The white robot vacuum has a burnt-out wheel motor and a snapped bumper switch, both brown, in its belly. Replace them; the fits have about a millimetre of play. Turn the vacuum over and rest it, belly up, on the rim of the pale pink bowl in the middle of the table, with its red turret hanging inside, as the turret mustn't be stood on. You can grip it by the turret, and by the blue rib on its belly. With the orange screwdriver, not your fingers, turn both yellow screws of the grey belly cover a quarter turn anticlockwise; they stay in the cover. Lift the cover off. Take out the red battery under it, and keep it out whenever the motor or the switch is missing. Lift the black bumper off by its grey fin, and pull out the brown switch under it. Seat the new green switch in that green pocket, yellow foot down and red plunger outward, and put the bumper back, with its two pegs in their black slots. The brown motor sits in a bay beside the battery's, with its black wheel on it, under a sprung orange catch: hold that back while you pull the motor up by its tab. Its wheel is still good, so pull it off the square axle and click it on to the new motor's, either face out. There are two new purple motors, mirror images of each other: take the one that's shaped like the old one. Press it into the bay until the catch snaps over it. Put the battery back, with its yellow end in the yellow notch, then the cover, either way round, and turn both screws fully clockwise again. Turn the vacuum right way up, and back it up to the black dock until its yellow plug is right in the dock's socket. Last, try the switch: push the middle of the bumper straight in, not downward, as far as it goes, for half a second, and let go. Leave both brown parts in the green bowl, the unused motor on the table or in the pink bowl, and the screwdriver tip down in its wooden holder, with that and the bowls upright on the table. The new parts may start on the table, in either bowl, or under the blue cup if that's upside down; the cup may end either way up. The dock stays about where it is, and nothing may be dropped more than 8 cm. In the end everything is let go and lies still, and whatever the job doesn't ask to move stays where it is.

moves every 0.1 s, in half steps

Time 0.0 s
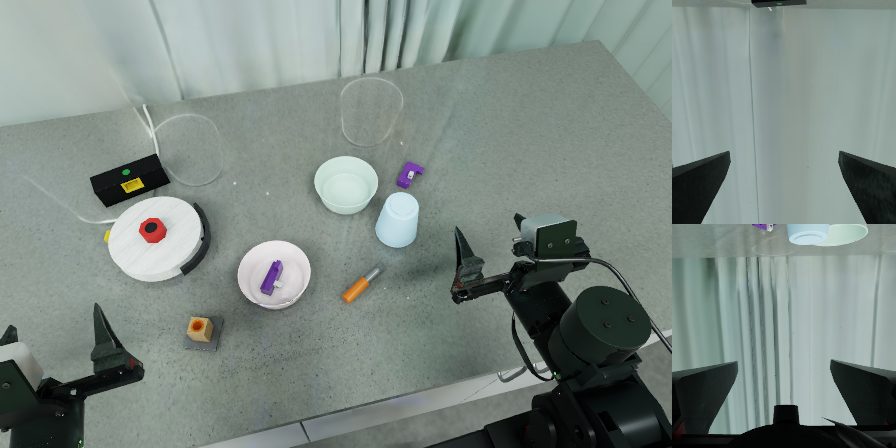C558 R552619326472516595404497473083 L427613290469507595405500469084

R485508502489500503460
R468518504479498507460
R446524508463500515460
R430518514455500521472
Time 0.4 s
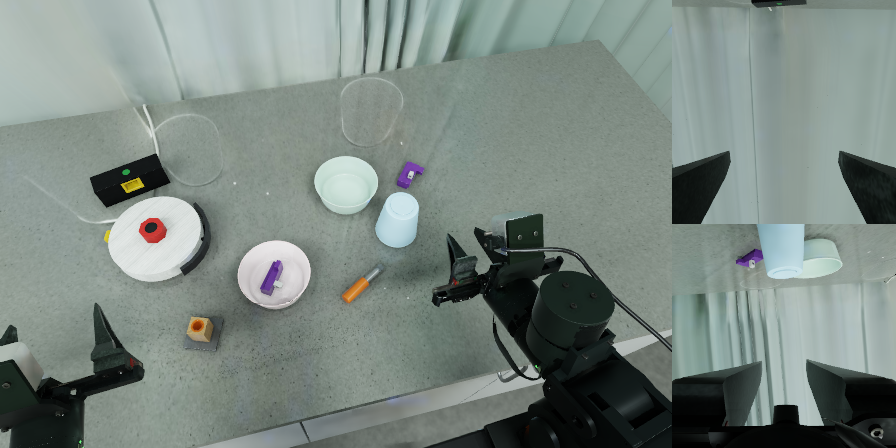C558 R544627326468534589405489470034 L427613290469507595405500469084

R410530517442504524485
R396542517431506525495
R386552515424510519500
R385558510420514513500
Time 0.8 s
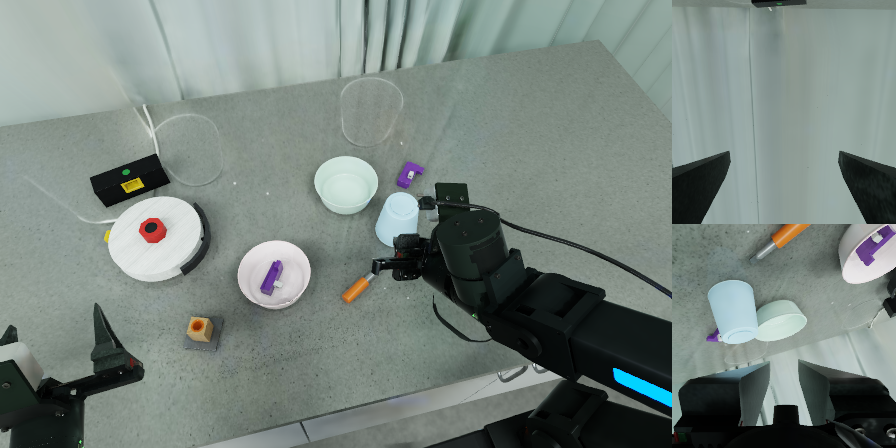C558 R524636328466567566406469483025 L427613290469507595405500469084

R384562506420518503500
R387562505423522494500
R392560502428526483500
R396560501430528475500
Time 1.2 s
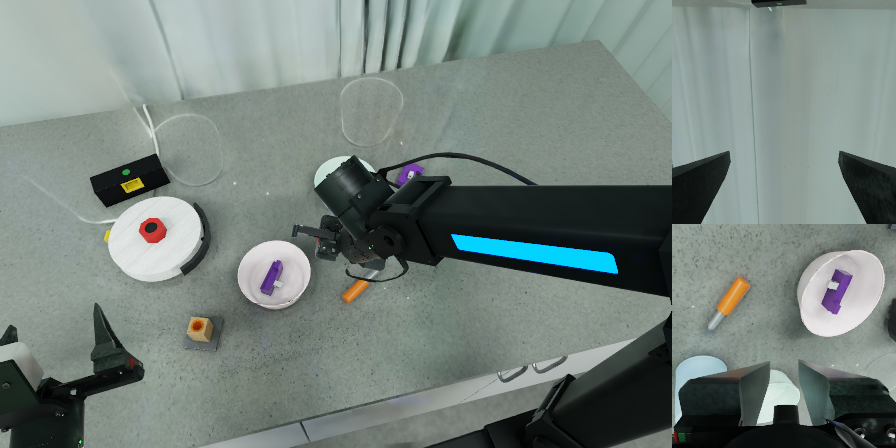C558 R501647330477592531404473509025 L427613290469507595405500469084

R398558501438530469500
R404556501445530464500
R421552501458524470500
R437552504469520477500
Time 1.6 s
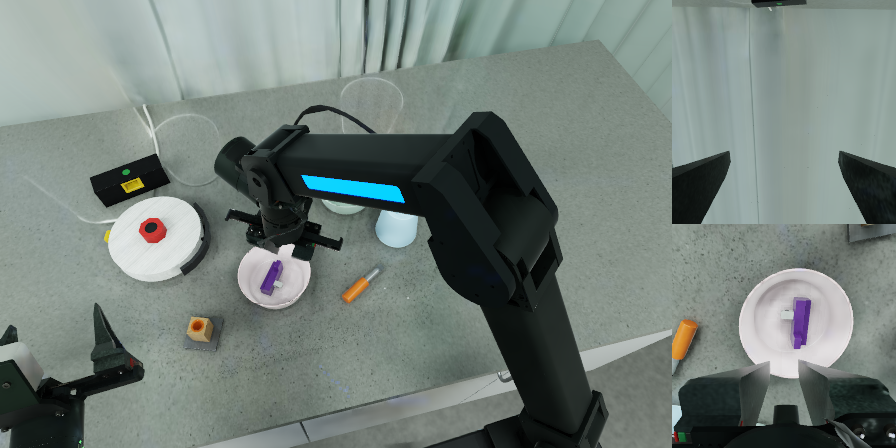C558 R481657333495600504404494529025 L427613290469507595405500469084

R468548504483512485500
R490548499492506492500
R502528499497504495500
R499512502
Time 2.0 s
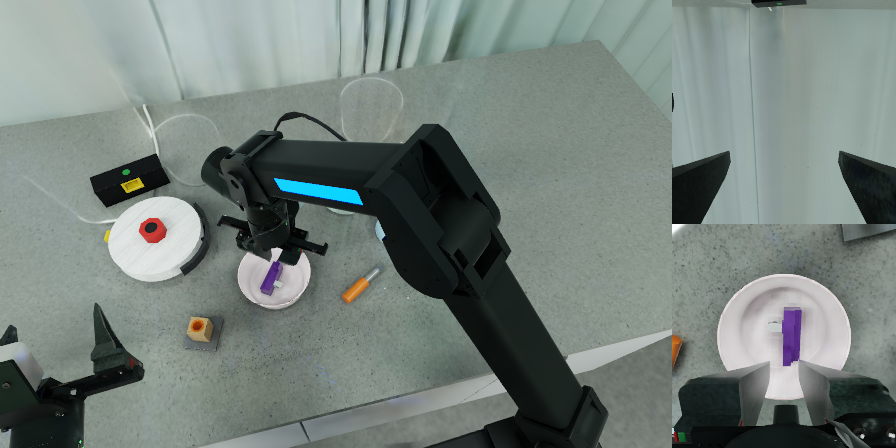C558 R478664333499600499405499532025 L427613290469507595405500469084

R502506501
R504506499
R504506499
R504506499
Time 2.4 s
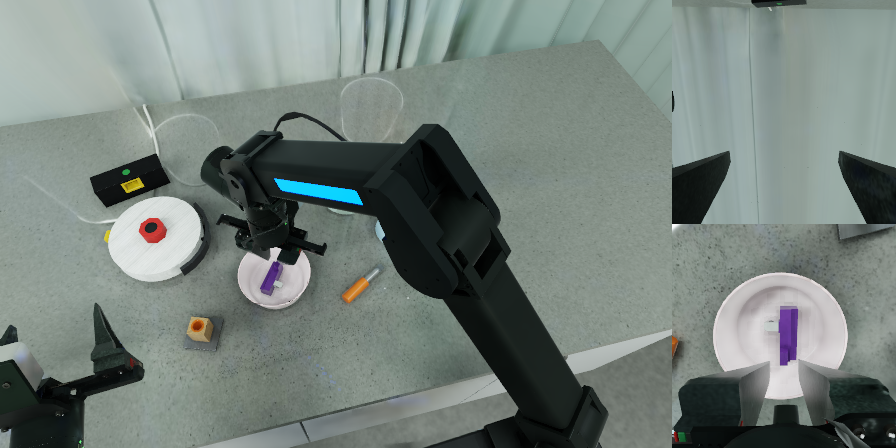C558 R478664333499600499406499533025 L427613290469507595405500469084

R504504499
hold
hold
hold
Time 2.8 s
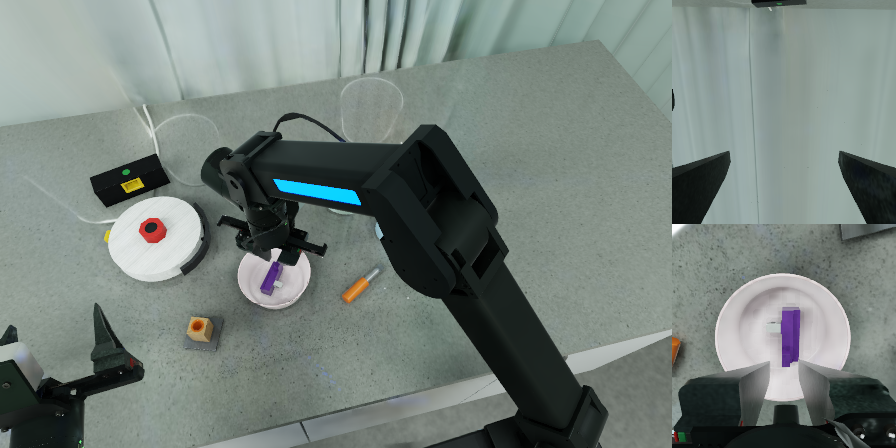C558 R478664333500600499406500533025 L427613290469507595405500469084

hold
R499510504 L498510516492502498482
R495520505502500501500 L497520532484504498482
R497528503 L495528557476508498490
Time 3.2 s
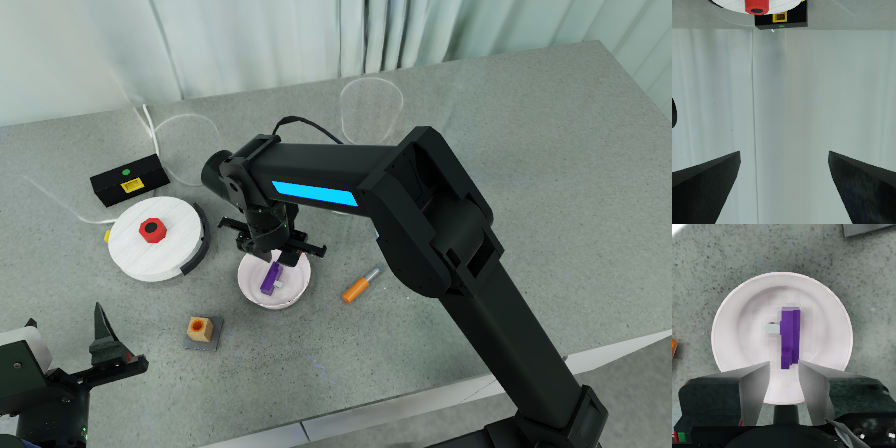C558 R478667334500600499406500533025 L427618294471518594404499471068

R499528502 L495528573474512497500
R502520499 L495540594464516496500
R502510499 L495552604456516494500
R502504501500500500475 L496566607450516493500
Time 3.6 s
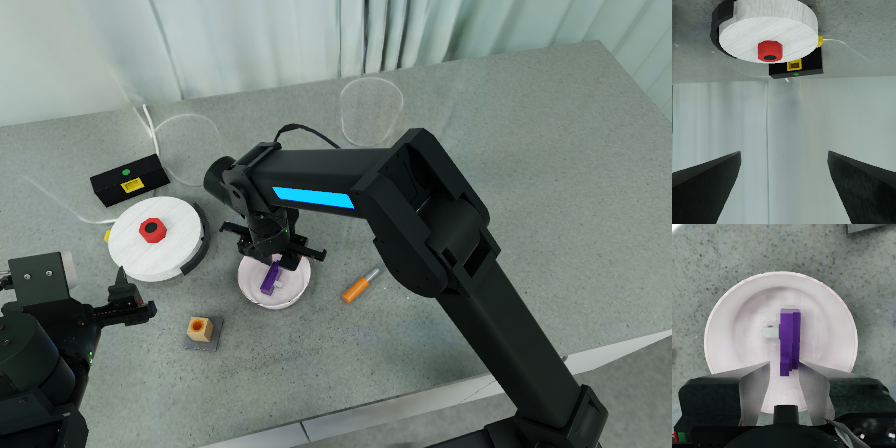C558 R478669334500600500406500533019 L425628312481545587402497480067

R502502501500500500475 L497576601444518491500
R502502501500500500488 L497580596442518491500
R501502498500500500493 L498584593441518490500
R505482495499500498493 L496578592444518491500
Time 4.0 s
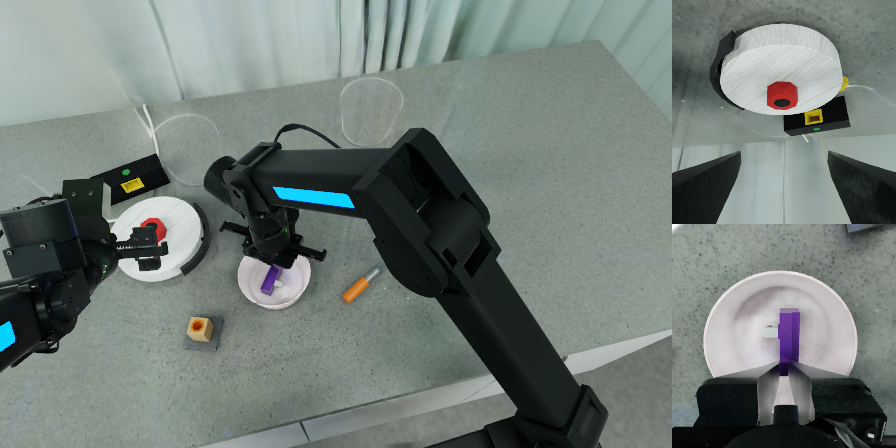C558 R478669334500600500406500533008 L424642333492574567400498490067

R508462494497500497493 L497576588446518492500
R505438495 L497570572458514495500
R498422499 L499564558468512495500
R503422505501498502493 L500558529482508497500
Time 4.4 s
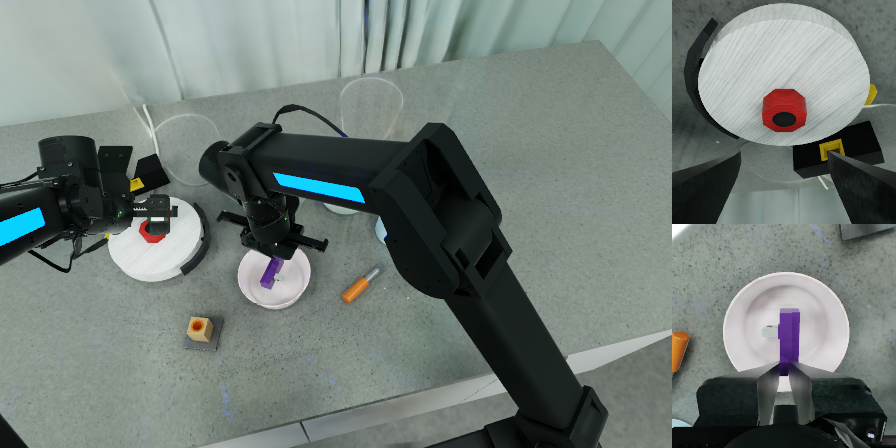C558 R479659333501600499406501533008 L422653347499587549400500498067

R510428509502496501493 L503552511492504498500
R538446529502490501493 L504534501
R560462545501484502493 L504518501
R588480563502476501493 L504510501
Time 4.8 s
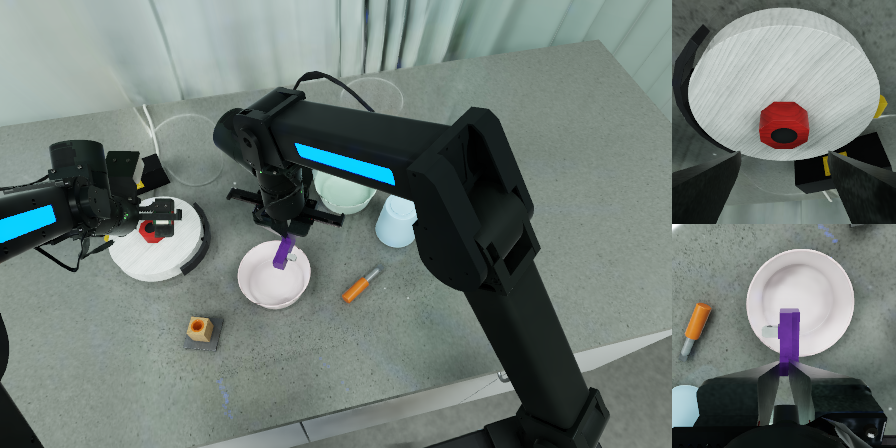C558 R487651339500600500404500528008 L422657348500588547400500498067

R603490571502472501493 L504510501
R599502570501470502493 L502510499
R590508566503470503493 L502510499
R559530549503476503493 L502508499
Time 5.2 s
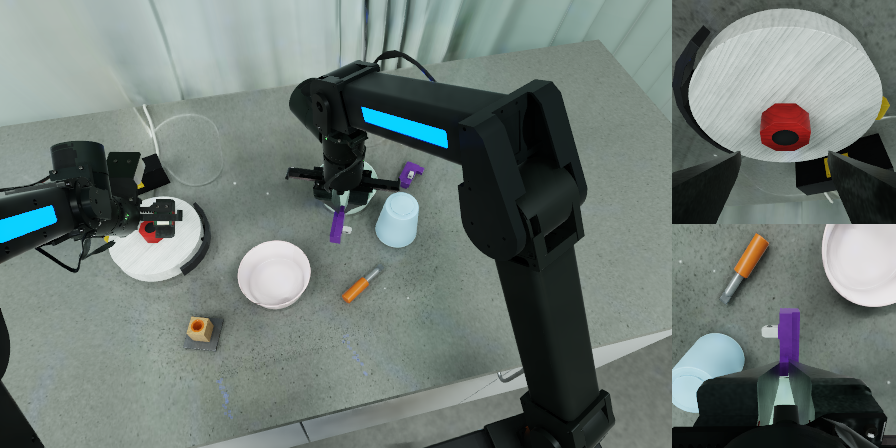C558 R508653352501600500401501515008 L422658348500588547400501499067

R534546534503482505493 L502504501
R508564517501488504493 L500502500
R498574506499492504493
R492558500
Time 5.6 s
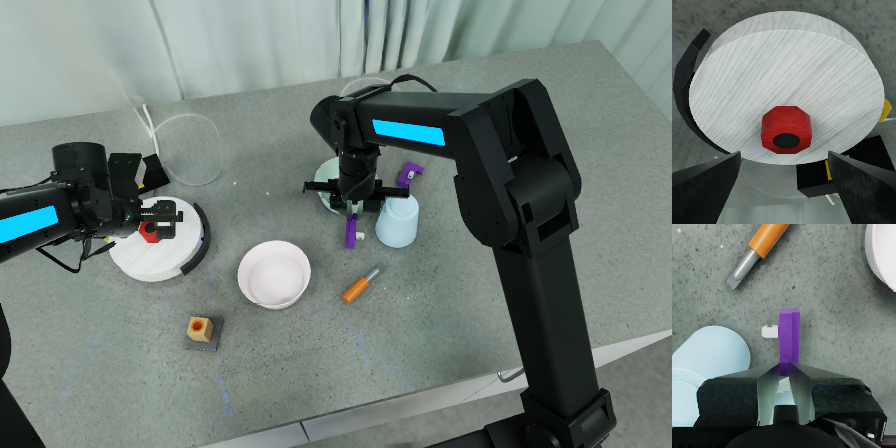C558 R512665355502600499400502509008 L423658348500588547400501499067

R492538500
R491524502501498504493
R492522500
R494514500
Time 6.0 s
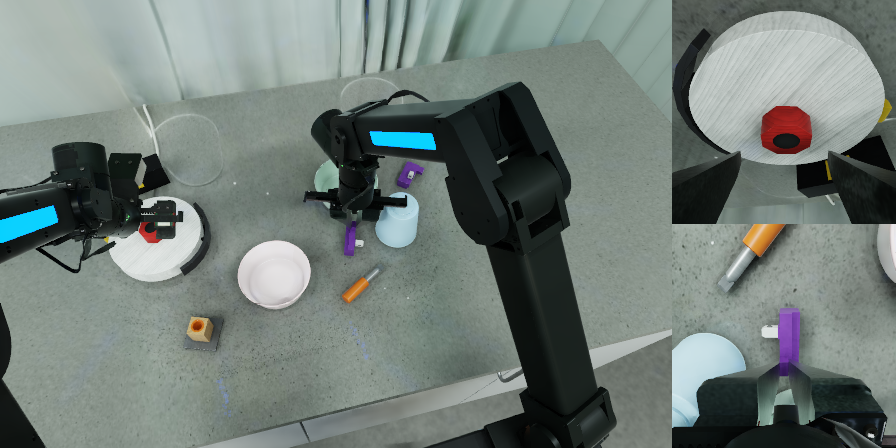C558 R512670354501600500400501508008 L423658348500588547400501499067

R494504500
R492504500499498502517
R494504500499498502517
R494502500499498502513
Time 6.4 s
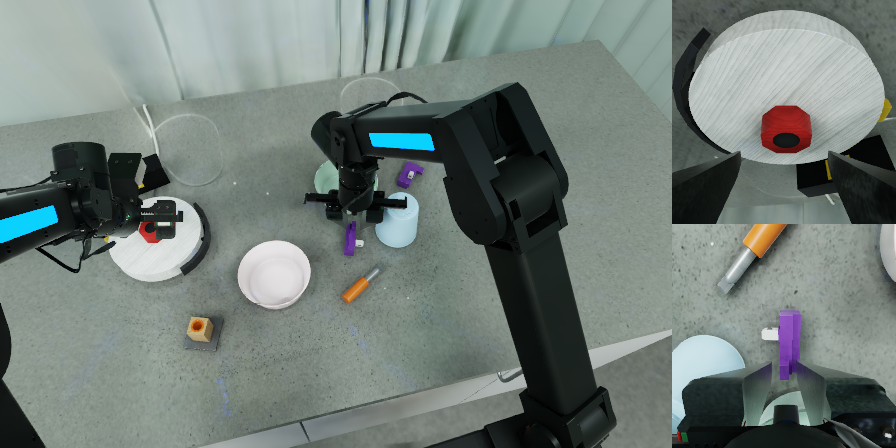C558 R512671354501600499400502508022 L423658348500588547400501499067

R493498502
R494496500
R494496500
R496498501
